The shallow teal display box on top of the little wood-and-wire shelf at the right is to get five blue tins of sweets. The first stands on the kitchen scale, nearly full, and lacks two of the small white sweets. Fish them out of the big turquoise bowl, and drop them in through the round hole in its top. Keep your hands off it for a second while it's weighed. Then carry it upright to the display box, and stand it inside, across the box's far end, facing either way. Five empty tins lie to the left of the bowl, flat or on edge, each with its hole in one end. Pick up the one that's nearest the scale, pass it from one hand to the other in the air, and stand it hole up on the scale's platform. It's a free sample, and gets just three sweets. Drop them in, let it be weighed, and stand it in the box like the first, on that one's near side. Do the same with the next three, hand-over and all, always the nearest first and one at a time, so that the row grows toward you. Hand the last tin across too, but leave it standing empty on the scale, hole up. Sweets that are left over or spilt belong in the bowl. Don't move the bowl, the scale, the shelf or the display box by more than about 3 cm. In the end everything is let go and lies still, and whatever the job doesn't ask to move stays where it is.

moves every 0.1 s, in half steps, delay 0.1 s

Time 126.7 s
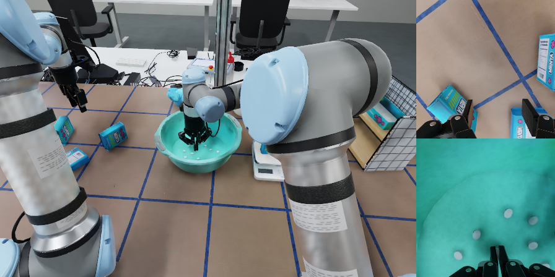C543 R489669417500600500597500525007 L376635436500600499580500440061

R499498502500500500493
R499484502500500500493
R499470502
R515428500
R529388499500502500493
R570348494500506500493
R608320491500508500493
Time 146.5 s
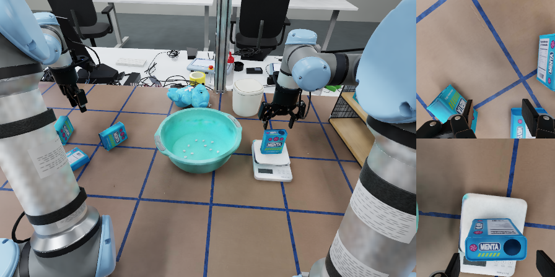C543 R563636409500600500600500507088 L376635436500600499580500440061

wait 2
R500504500
R500510500
R500524500
R501538498
R501552498
R501560498
R501556498
R501552498
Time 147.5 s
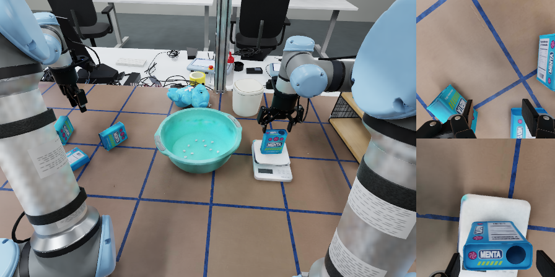C543 R562642410500600500600500507088 L376635436500600499580500440061

R501538498
R501526498
R501516498500498500491
R501508498500498500491
R501502498500498500460
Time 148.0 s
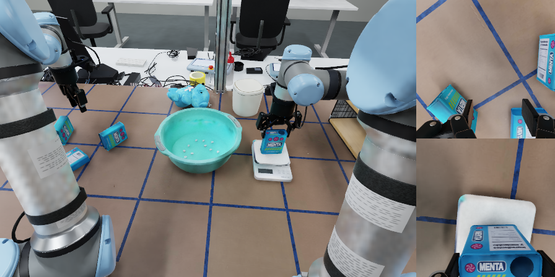C543 R562647409500600500600500507088 L376635436500600499580500440061

R500496500500500500460
R501490498500500500460
R501490498500500500460
R501490498500500500460
R500490500
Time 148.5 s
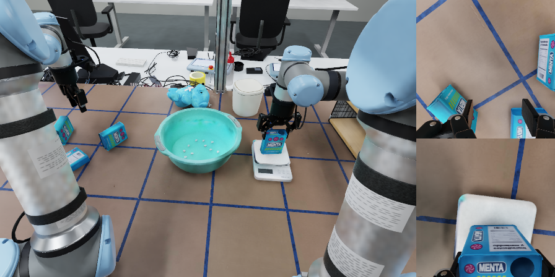C543 R562647409500600500600500508081 L376635436500600499580500440061

R500492500
R500492500
R499494502
R499496502
hold
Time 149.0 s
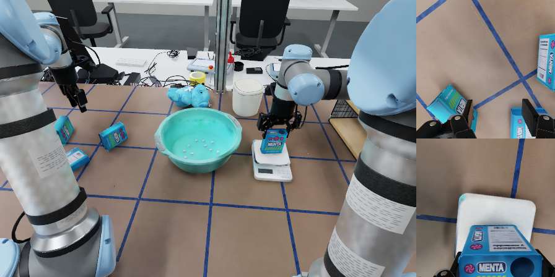C543 R562645409500600500600500508081 L376635436500600499580500440061

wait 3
R500488500 L512500495
R500474500 L526500488
R514432504 L563500473
R527392509 L598496458502498501500
R567346520 L628500445
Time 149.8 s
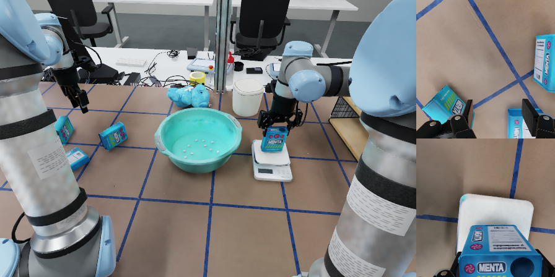C543 R563641410500600500600500508081 L380636434500600499580500440061

R603312532 L647506438
R647288545 L636526441
R680274554 L619546449
R701278562 L584552462
R715284563 L556552476
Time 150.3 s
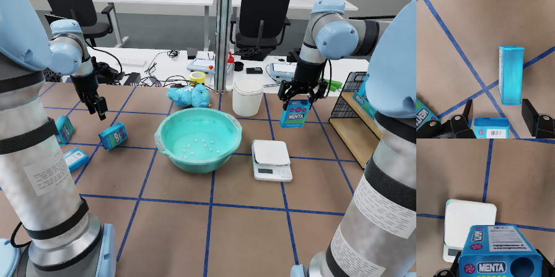C543 R582611417500600500600500508081 L400639426500600500581500441061

R721316565 L531536485
R723350565 L517524492
R725396566 L509514496
R726434568 L505508497
R726464568 L504504499
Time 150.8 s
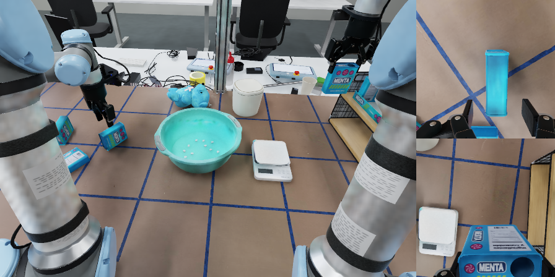C543 R612588426500600500600500508081 L403643424500600500581500441061

R726484568 L502502499
R718494566
R711500564
R680502554500502500490
R651504546
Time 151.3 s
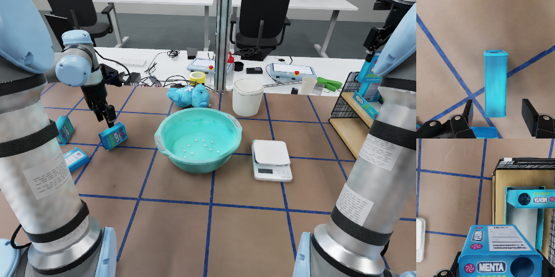C543 R648584437500600500600500508081 L404644424500600500581500441061

R605514532
R571522521
R541524511
R523526506
R512520503
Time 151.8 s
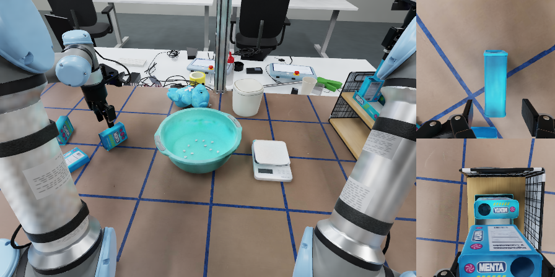C543 R661586441500600500600500507081 L404644424500600500581500441061

R506514502
R504512501
R502508501
R502508501
R502508501
R502506501
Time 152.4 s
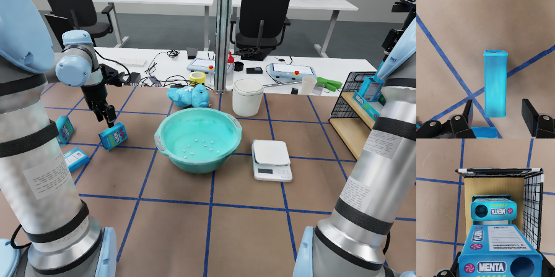C543 R661587442500600501600500507081 L404644424500600500581500441061

R502504501
hold
hold
hold
hold
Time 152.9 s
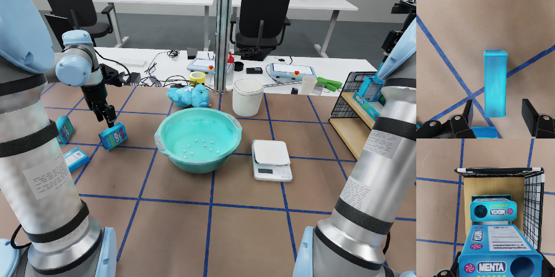C543 R662588442500600500600500507081 L404644424500600500581500441061

hold
R499504498
R499512498
R499534498
R499552498
R499572498
R499588498
R499598498
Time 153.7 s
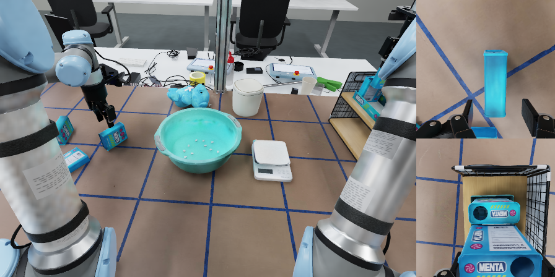C543 R662595441500600500600500507081 L404644424500600500581500441061

R499600498
R498594499
R498584499
R498566499
R498550499
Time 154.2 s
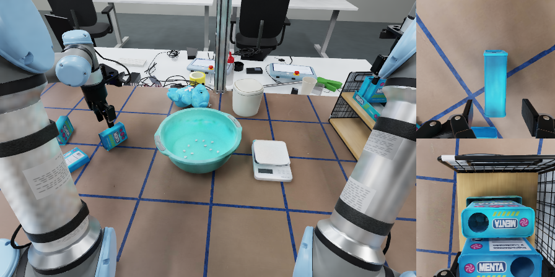C543 R662610441500600500600500507081 L404644424500600500581500441061

R498532499
R498520499
R498510499
R498506499
hold
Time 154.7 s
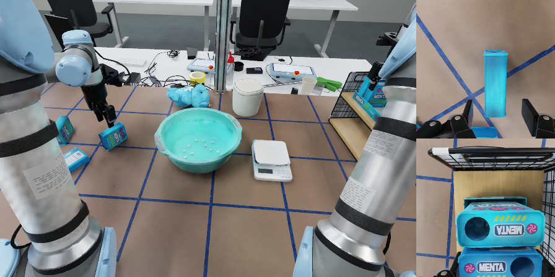C543 R662613441500600500600500507081 L404644424500600500581500441061

hold
hold
hold
R498500499500500500514 L500506500
R498500499500500500508 L498512499
R498498499500500500508 L500528500
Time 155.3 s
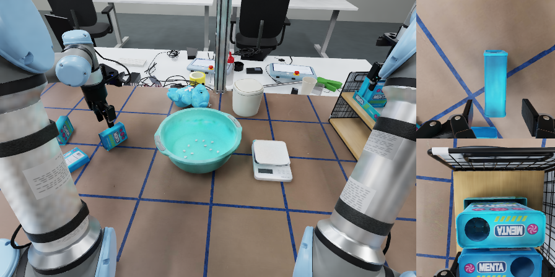C543 R662614441500600500600500507081 L404644424499600500581501441061

R498496499500500500508 L499546498
R500476500500500500505 L499562498
R500458500 L501574498
R500434500 L501574498
R500416500 L501570496
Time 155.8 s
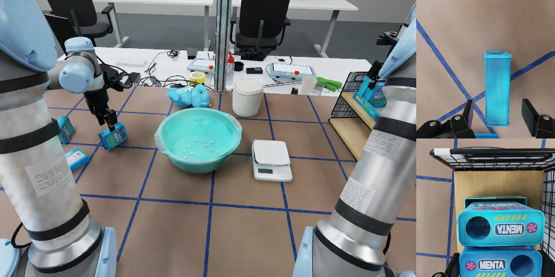C543 R662612441500600500600500507088 L404650425499600500581501441061

R500420500 L501554496
R500428500 L501540496
R501448498 L501526496498502499472
R501466498 L501516496498502499472
R500480500 L501508496498502499460
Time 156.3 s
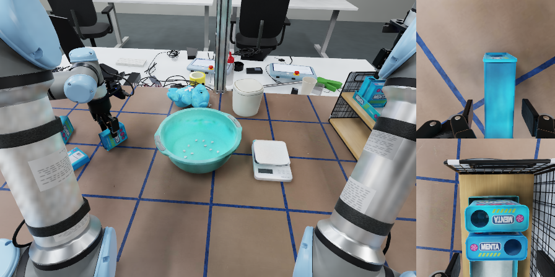C543 R662602441500600500600500507088 L404657425499600500581501441061

R500488500 L501504498498500499460
R500492500 L501502498498500499460
R500494500 L501502498500500500464
L501502498500500500465
L501502498500500500465
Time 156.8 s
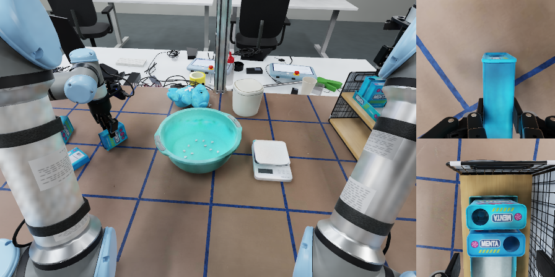C543 R662600441500600500600500507088 L404657424500600500580500440035

L501502498500500500465
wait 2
R487502494499500502500 L501488498
R473502491501500504500 L501472498
R431502480499502510500 L503430497499500498490
R394502470500502516500 L507388498501502498490
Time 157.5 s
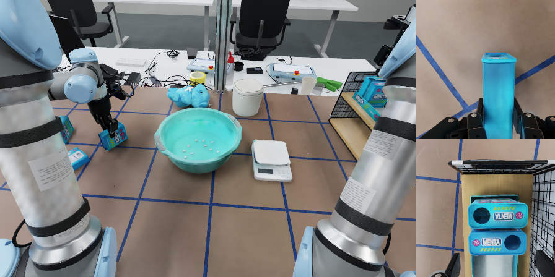C543 R660600441499600501600501507088 L404656424500600499580500440035

R348502456500504525500 L534342490501512490490
R316502445501504529500 L560308483501522482490
R293502439500504533500 L610298467502540468490
R280502433499504535500 L651298453504554455490
R274502432498506537500 L687330442510566447490
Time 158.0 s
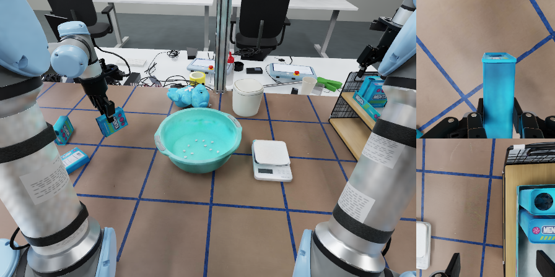C543 R635599434486599501599514505088 L412631422509600499573493432034

R272502431498506537500 L710360434513574441490
R270502431498506537500 L721404430521578437490
R270502431498506537500 L728436428524578434490
R270502431498506537500 L731462427530578433490
R270502431500506537500 L731478425534576433490
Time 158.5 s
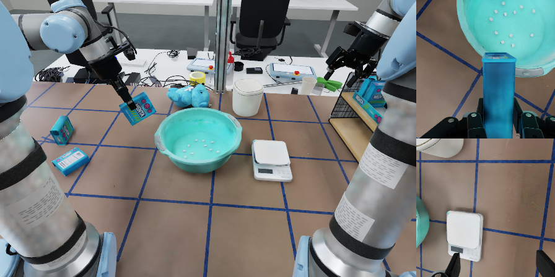C543 R600599423467594501594533502088 L444615412540592498537482409034

R270500431500504537500 L731486425538568436490
R270500431500504537500 L729488426539562438490
R270500431498504537500 L711492432534550449490
R271500429498506537500 L691492435529538460490
R271500429498506537500 L650494449520526472490
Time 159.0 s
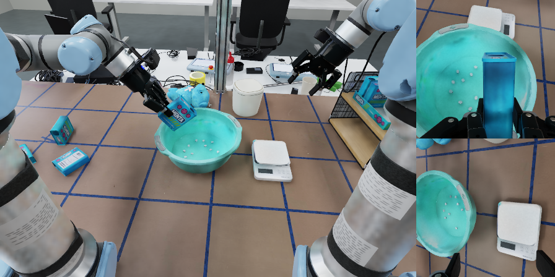C543 R569599414451587503587549500088 L475614403564577496504492400034

R271500429498506537500 L614494460513516483490
R273500429498504537500 L574496472507510489490
R273500429499504535500 L546498483503506495490
R284500432499504529500 L525500490
R296502435498502522500 L514500493
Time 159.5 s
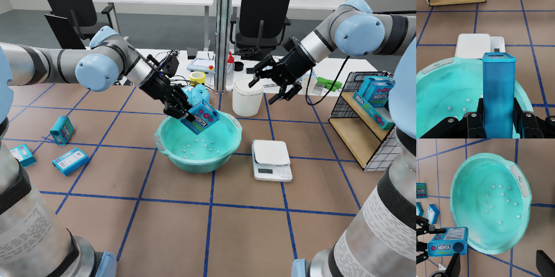C543 R531599403434575504575566497088 L491613397571571496494500400034

R331514445498502516500 L507500496
R363526455499500510500 L505500497
R407528469 L503500497
R441526480
R466520487
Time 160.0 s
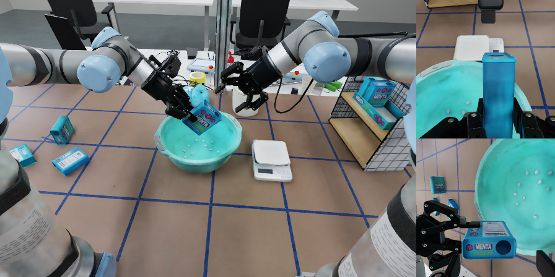C543 R510601397430571505571571497088 L492613397571571495493500400034

R483514493
R491510496
R496508499
R498506499
R498506499
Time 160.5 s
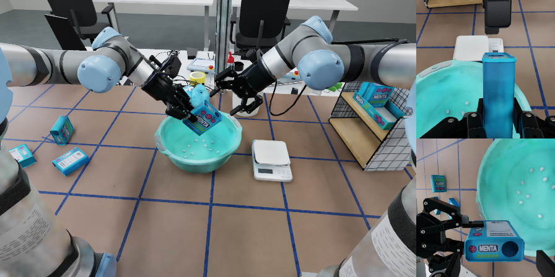C543 R508602396429571505571571497088 L492613397571571495493500400034

hold
hold
hold
hold
hold
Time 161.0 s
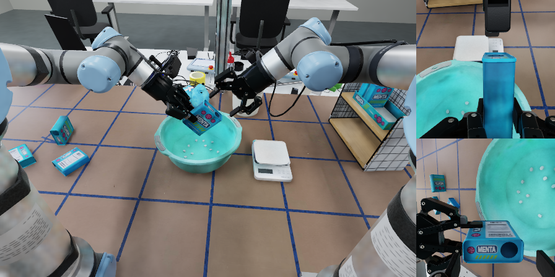C543 R508603396429571504571571497088 L492613396571571495493500400034

hold
R495500497
R488500491498502501500
R477512492
R467522493
R459532497
R454542500
R458540501
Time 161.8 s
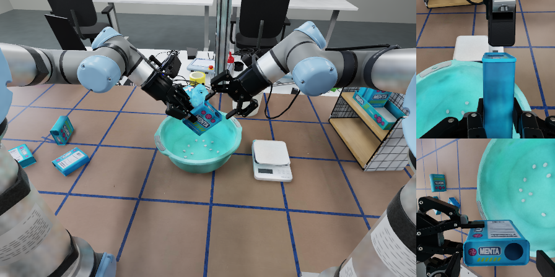C543 R503606395429570504570571495088 L492613396571571495493500400034

R465536501
R475526502
R484518500
R492510500501500498491
R496506501501500498491
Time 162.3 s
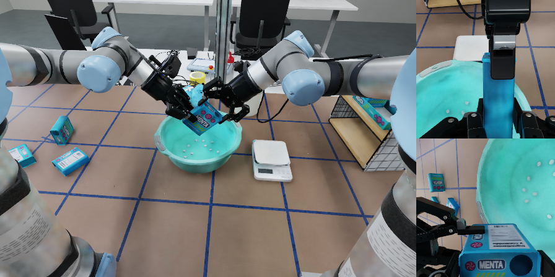C543 R499610395429570504570571495088 L492613397571571495494500400034

R500502500500500500460
R502500501500500500460
R502498501500500500460
R502498501500500500460
R502498501500500500460
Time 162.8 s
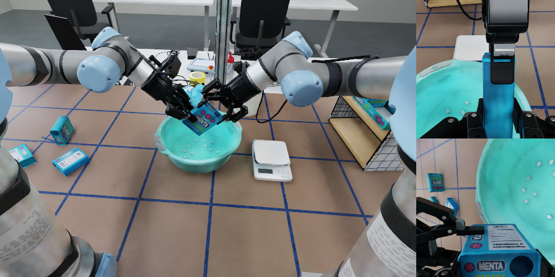C543 R499610395429570504570571495080 L492613397571571495494500400034

hold
L502500501500500500527
L502500501500500500527
L500498500500500500527
L498496501500500500527
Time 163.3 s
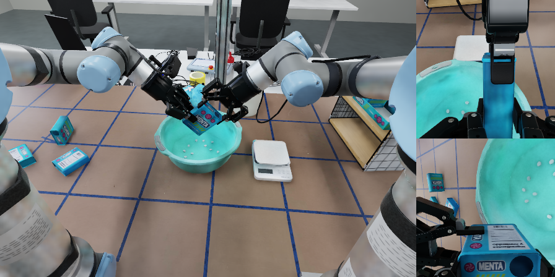C543 R499610395429570504570571495080 L492613397571571495494500400035

L485484502500500500526
R502498501 L470472502500500500510
R523498506501498490490 L435460501500514506500
R545500510501496482490 L404450503501526511500
R592500520502494463490 L361458500505556520527
